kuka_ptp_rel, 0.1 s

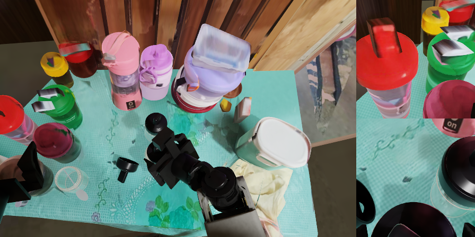R joints 21 0 10 112 30 -37 40, 433 -37 91, 56 47 -68, 64 -76 0, 73. L joints -31 3 4 -125 4 27 1, 438 259 191, 92 2 -40, 2 -100 0, 89. Camera 309 18 646, 35 -20 -92, -13 -98 16

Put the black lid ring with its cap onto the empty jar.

R: PTP_REL {A1 0.13, A2 -0.05, A3 -0.06, A4 0.23, A5 -0.01, A6 -0.06, A7 0.04}
R: GRIP(73.6)
